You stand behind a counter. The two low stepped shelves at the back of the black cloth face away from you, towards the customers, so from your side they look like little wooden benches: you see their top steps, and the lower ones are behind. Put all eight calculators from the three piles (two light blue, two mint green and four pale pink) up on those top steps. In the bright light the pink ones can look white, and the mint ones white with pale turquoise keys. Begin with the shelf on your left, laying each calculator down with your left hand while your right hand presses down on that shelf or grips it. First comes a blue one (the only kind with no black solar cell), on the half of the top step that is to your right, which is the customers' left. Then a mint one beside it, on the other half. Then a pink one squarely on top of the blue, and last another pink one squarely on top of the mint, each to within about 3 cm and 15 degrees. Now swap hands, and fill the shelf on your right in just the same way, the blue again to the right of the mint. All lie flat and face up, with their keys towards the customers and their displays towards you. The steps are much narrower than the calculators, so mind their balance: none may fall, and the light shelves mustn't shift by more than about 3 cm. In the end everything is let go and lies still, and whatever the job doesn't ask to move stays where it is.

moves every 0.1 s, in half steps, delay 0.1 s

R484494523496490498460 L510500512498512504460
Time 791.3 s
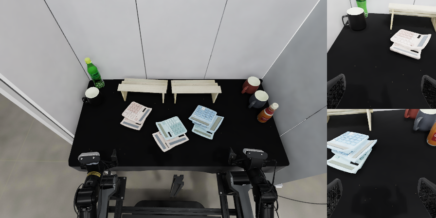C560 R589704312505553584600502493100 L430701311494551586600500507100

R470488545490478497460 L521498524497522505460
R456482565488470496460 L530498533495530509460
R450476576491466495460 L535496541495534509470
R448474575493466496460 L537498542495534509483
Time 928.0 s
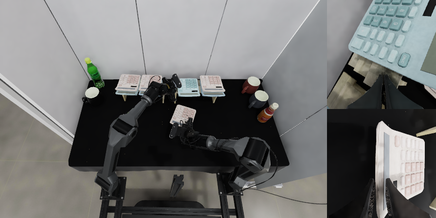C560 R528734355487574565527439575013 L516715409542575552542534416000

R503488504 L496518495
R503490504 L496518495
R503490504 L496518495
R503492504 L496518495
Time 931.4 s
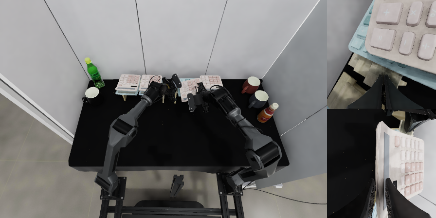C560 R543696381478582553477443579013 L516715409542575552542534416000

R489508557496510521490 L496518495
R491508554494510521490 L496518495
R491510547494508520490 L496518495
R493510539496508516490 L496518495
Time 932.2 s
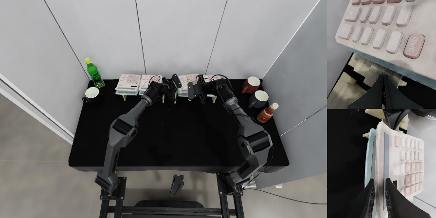C560 R541698392470582550491446584013 L516715409542575552542534416000

R497512528494508515490 L496518495
R497510523495506513490 L496518495
R498506517497504510490 L496518495
R498504513499502506490 L496518495
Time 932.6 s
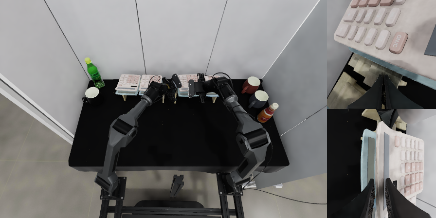C560 R541699394467581548496448585013 L516715409542575552542534416000

R497502510 L496518495
R499504511 L496518495
R499504511 L496518495
R499502511 L496518495
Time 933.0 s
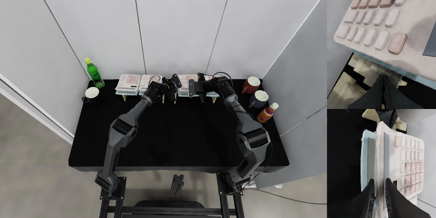C560 R541699394466582547496449586013 L516715409542575552542534416000

R497500510 L496518495
R498498508 L496518495
R500498504 L496518495
L496518495
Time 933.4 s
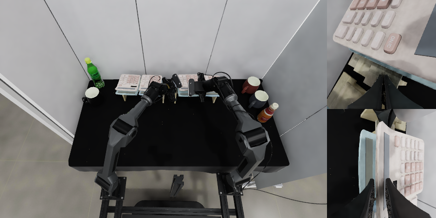C560 R541700395466581548497448586013 L516715409542575552542534416000

L496518495
L496518495
L496518495
R501510503 L496518495
R501520507502500501490 L496518495
R501522507 L496518495
R501526503 L496518495
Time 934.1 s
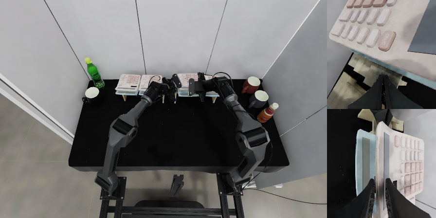C560 R541700396465580549498447585013 L516715409542575552542534416000

R500526500 L497518496
R501522498 L496518495
R501522498 L496518495
R501522498 L496518495
